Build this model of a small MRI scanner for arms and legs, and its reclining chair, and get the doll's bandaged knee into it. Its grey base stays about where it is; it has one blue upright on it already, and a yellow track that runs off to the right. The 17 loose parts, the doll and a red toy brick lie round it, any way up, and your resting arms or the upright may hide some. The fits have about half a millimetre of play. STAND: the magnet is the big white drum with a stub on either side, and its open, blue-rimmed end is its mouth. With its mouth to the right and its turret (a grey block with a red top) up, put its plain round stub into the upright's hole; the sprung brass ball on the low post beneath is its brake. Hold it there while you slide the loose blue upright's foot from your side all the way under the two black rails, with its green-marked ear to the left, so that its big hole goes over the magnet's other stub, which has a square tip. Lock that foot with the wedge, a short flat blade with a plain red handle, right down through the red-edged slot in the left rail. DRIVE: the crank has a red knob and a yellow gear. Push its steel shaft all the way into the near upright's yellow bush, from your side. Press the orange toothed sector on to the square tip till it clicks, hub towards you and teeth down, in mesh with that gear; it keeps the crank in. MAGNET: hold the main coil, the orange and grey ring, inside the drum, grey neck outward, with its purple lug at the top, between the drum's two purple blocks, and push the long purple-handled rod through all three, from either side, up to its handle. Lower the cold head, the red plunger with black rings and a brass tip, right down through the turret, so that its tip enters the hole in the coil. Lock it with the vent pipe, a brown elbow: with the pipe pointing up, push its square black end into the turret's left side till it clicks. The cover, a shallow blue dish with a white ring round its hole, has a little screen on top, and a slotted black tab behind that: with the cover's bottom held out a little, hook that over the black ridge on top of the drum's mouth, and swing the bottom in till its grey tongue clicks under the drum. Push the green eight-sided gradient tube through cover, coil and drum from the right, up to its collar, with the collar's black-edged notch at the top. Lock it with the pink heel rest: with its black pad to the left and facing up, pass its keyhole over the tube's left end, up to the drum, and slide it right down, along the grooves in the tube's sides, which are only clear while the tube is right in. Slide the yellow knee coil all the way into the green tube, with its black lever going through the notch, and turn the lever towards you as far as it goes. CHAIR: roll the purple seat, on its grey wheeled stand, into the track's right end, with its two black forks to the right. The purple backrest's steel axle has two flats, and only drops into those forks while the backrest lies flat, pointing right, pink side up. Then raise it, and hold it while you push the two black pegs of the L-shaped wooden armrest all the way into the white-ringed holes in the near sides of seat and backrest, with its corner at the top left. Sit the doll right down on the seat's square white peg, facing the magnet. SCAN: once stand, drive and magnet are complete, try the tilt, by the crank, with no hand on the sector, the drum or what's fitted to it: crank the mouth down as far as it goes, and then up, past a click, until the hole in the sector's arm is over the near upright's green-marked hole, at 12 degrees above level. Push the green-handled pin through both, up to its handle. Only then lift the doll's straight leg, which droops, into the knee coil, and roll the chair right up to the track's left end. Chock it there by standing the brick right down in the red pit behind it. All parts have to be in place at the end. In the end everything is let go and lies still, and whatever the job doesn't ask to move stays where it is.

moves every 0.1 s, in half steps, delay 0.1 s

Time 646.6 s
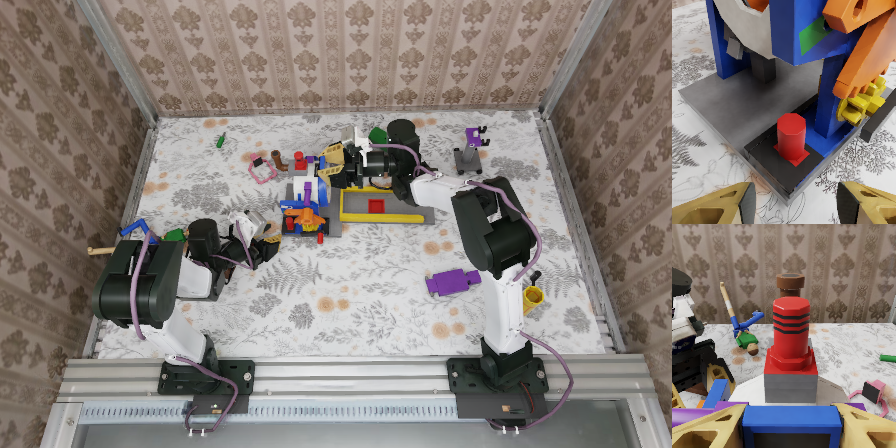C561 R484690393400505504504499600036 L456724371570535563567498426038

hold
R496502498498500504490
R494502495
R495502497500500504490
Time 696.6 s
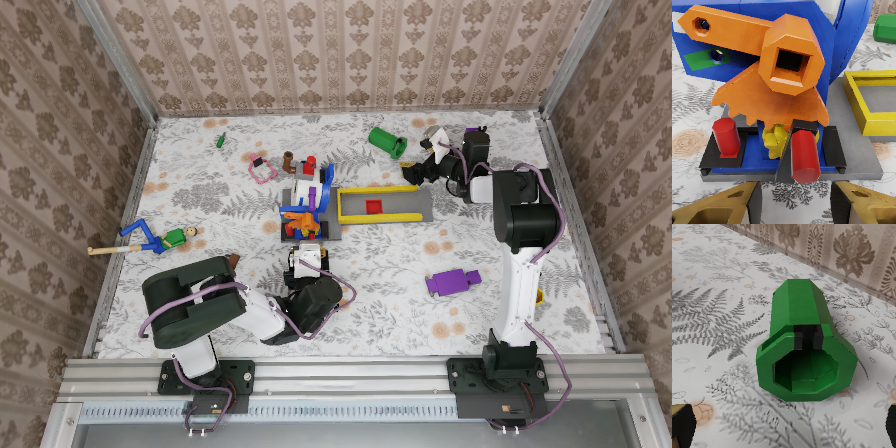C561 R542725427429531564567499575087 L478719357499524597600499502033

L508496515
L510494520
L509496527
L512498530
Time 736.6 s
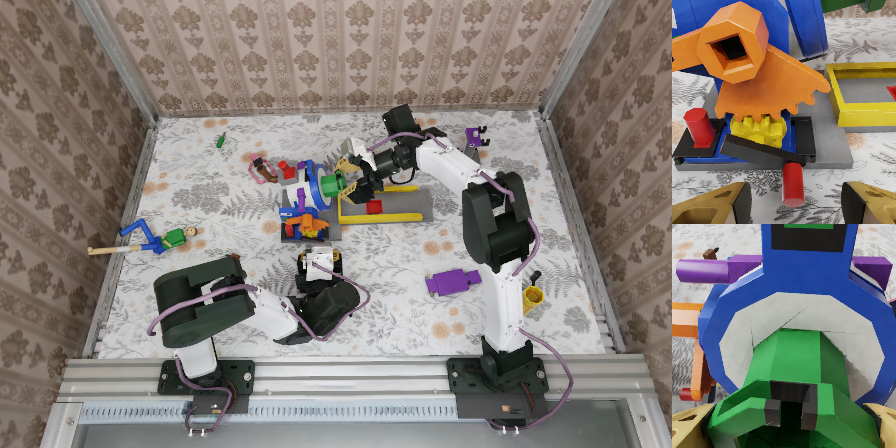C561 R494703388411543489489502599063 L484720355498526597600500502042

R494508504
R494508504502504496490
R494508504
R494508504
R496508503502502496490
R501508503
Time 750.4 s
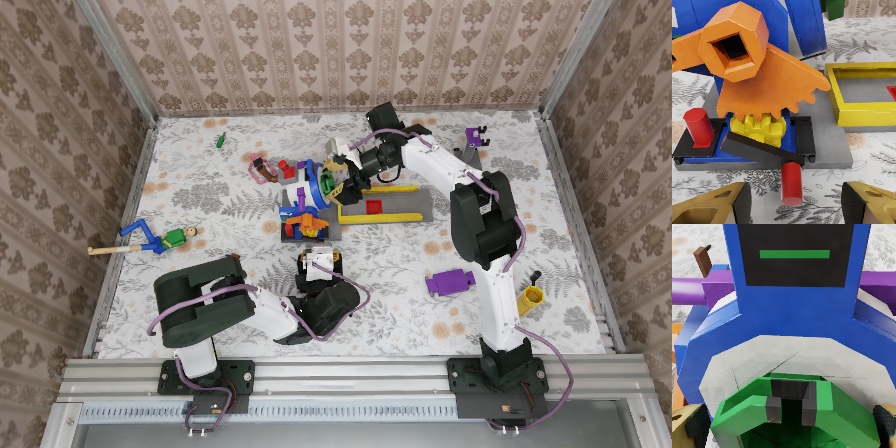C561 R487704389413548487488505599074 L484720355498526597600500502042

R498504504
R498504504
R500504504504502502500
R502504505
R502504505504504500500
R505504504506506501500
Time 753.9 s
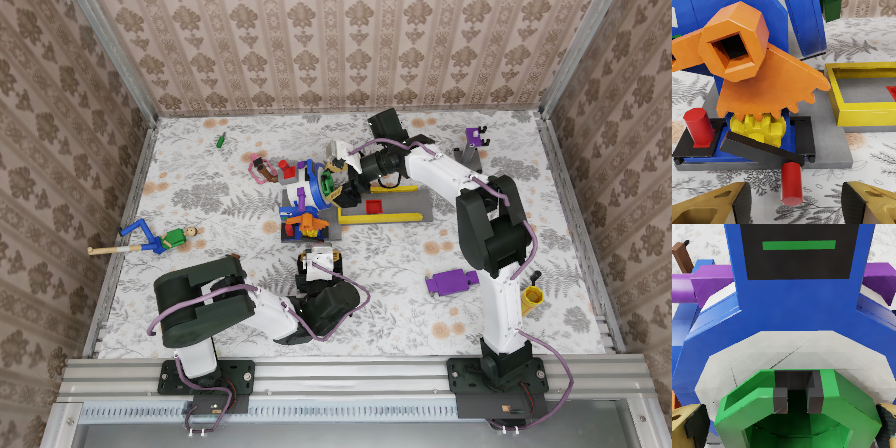C561 R488705389413550497497501600074 L484720355498526597600500502042

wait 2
R505498504
R507498508502502501500
R509498509
R506496507
R503496504502500501460
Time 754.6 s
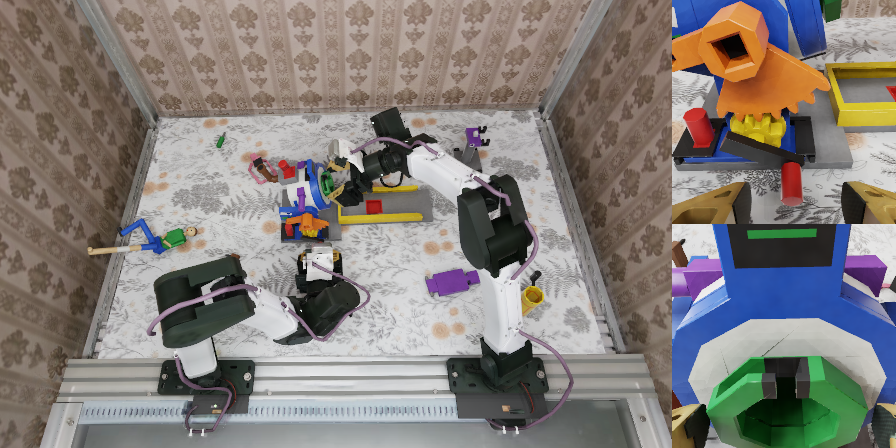C561 R489705390413550498498501600074 L484720355498526597600500502042

R500496500502498501460
R499496502502498501460
R499496502502498501460
R498496504502498501460
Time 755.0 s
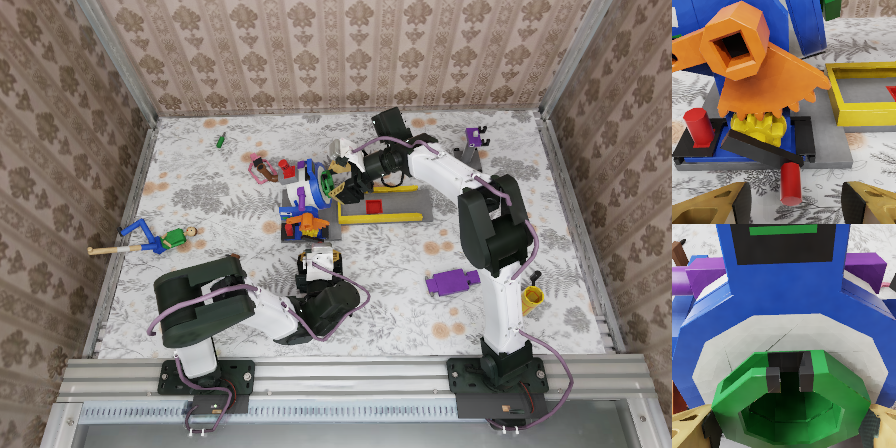C561 R489705390413550498498501600062 L484720355498526597600500502042

R499496502
R499496502
R499496502
R499498502
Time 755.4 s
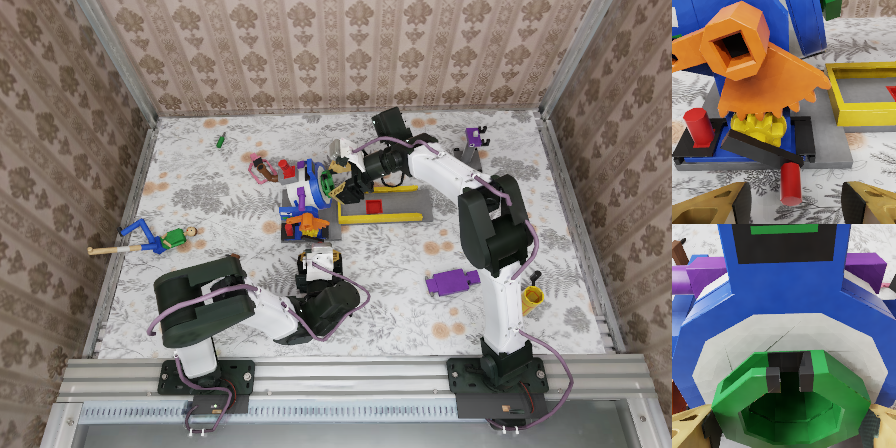C561 R489705390413550498498501600062 L484720355498526597600500502042

R496498503
R495498502
R495498502
R495500502
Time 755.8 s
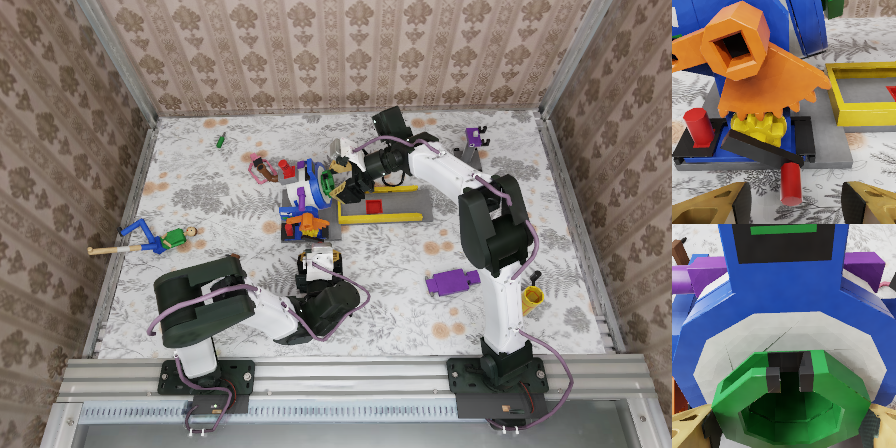C561 R490705390414550498498501600062 L484720355498526597600500502042

R495498502
R495498502
R495500502
R495500502
R495498502
R489500499
R483502499
R482502500
R479504501
R479504501
R479504501503500504490
R483506503504500506490
R486506507503500508490
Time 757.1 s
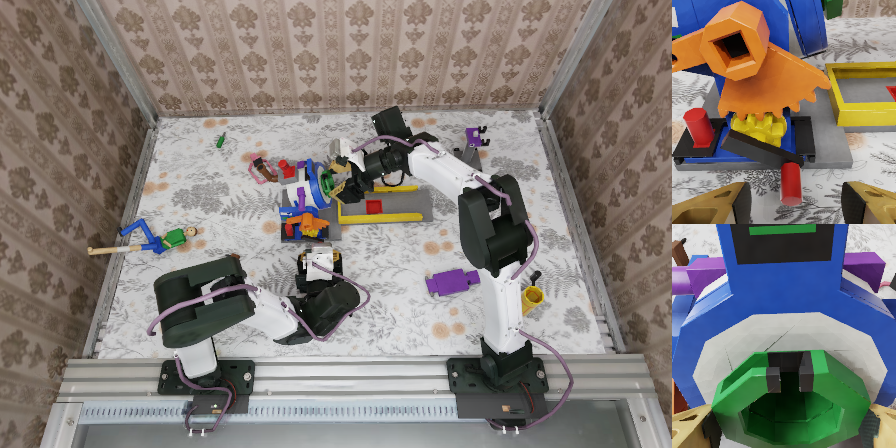C561 R489705390414550498498502600062 L484720355498526597600500502042

R486508507504500511490
R487508505503500512490
R487508505504500515490
R488508506504500515490
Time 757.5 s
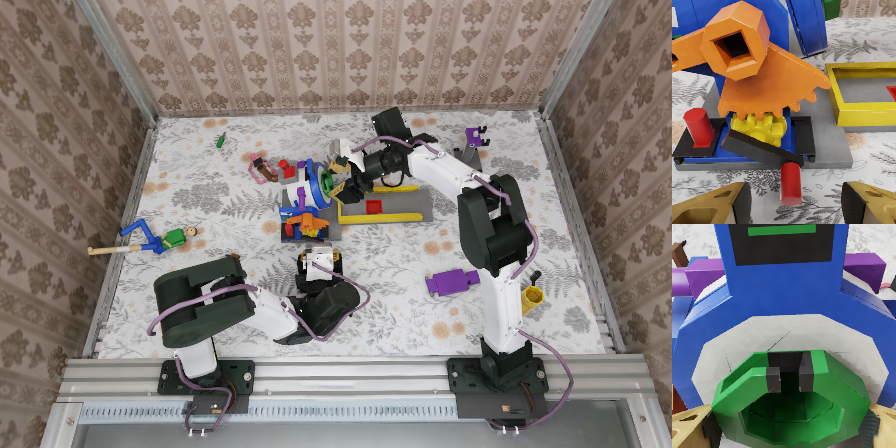C561 R489705390413549498498502600062 L484720355498526597600500502042

R491508505504500515490
R491506505504500515490
R491506505504500515490
R491506505505500513490
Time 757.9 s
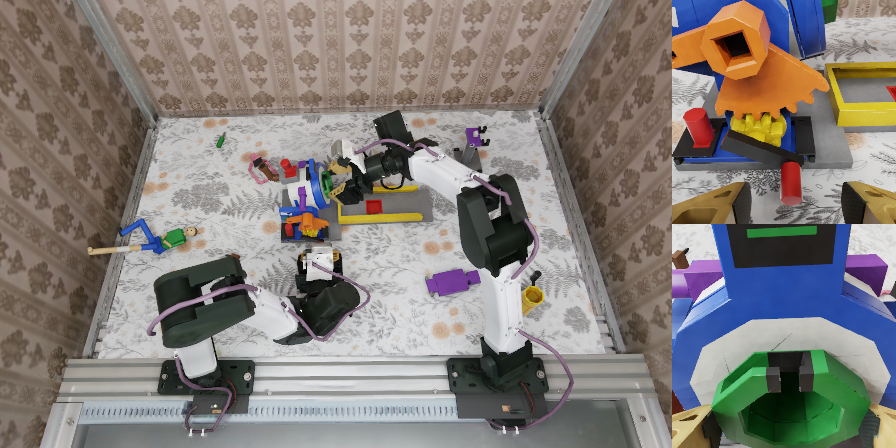C561 R489706390411545497498502600062 L484720355498526597600500502042

R491506505505502513490
R491506505505502513490
R491506505505502513490
R491504505506502512490
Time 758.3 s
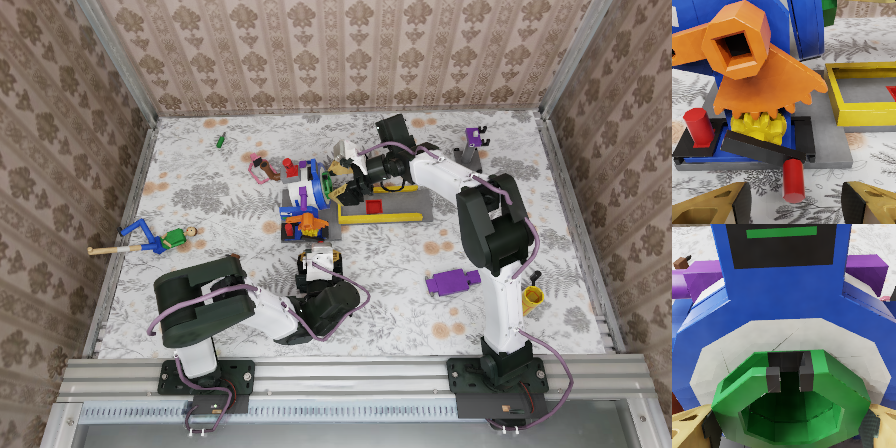C561 R489706390409541497498502600062 L484720355498526597600500502042

R493504506504502511490
R493504506504502511490
R493504506506502512490
R493504506506502512490
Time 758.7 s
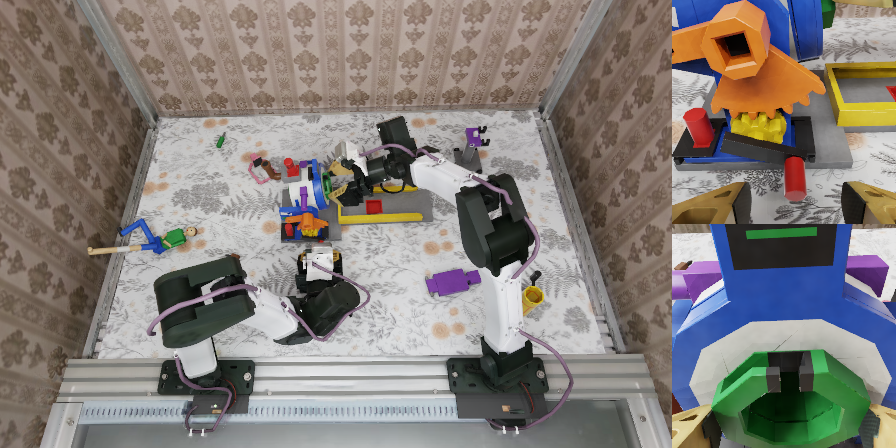C561 R489707390407538497498502600062 L484720355498526597600500502042

R493504506506502512490
R493504506505502509490
R493504506505502509490
R493504506505500509490
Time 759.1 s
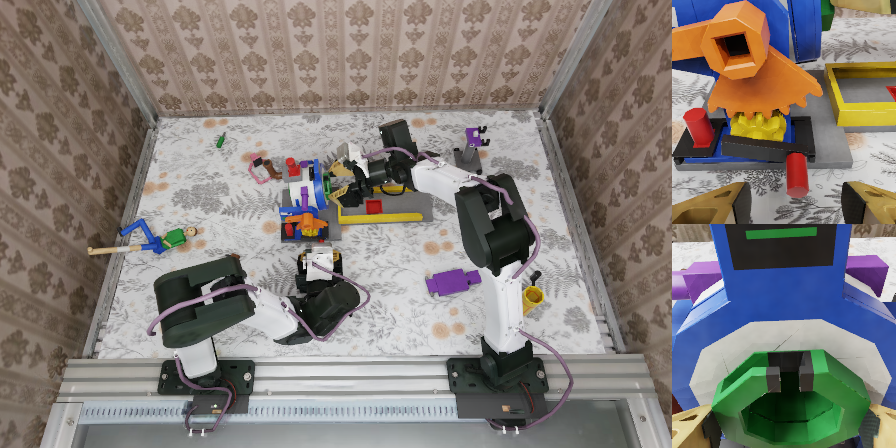C561 R489707390406534497498502600062 L484720355498526597600500502042

R493504506506500510490
R493504506506500512490
R493504506506502512490
R493504506506502510490
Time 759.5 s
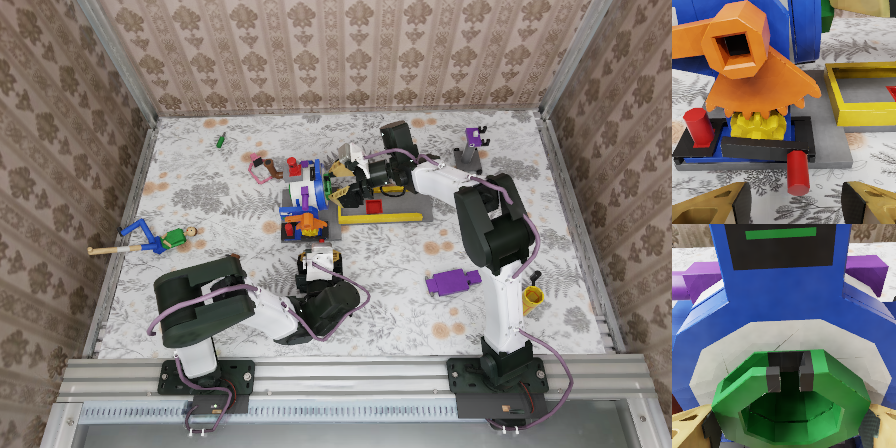C561 R489707390405531497498503600062 L484720355498526597600500502042

R493502506506502510490
R493502506505500509490
R493502506505500509490
R493502506505502509490
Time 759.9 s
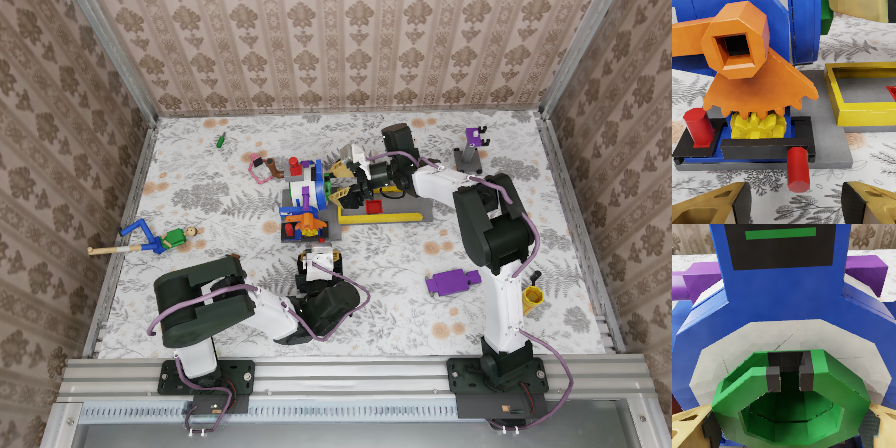C561 R489708390404528497498503600062 L484720355498526597600500502042

R491502505507502508490
R491502505506502507490
R491502505506502507490
R491502505506502507490
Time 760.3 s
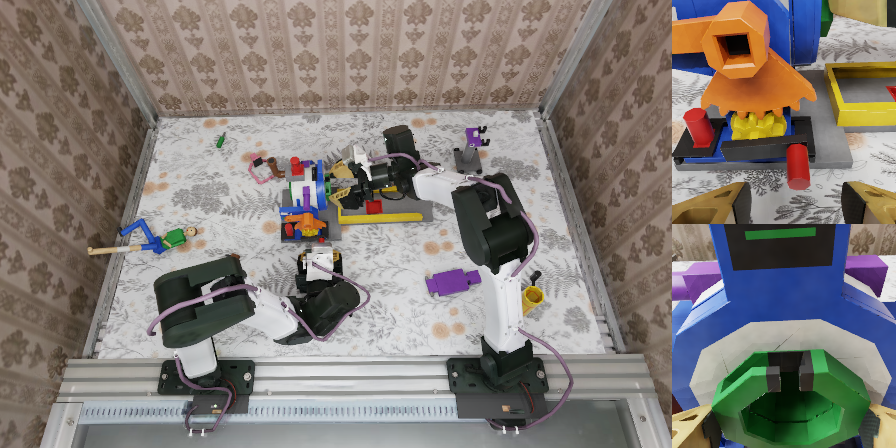C561 R489708390403525497497503600062 L484720355498526597600500502042

R491502505506502505490
R491500505507502503490
R491500505507502503490
R491500505505502503490
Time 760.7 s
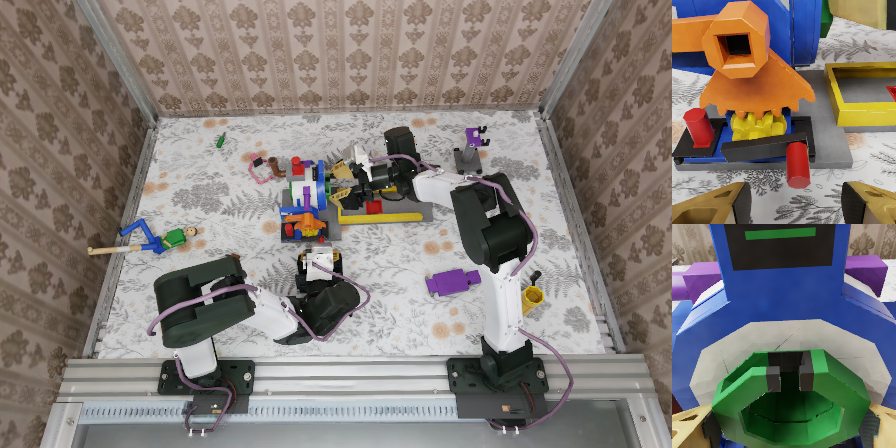C561 R489708390403523497497503600062 L484720355498526597600500502042

R491500505506502501490
R491500505506502501490
R491500505506502501490
R491500505506502501490
R491500505506502501490
R491500505506502501490
R491500505506502501490
R491500505506502501490
R491500505506502501490
R491500505506502501490 L499482497
R491500505506502501490 L501464494
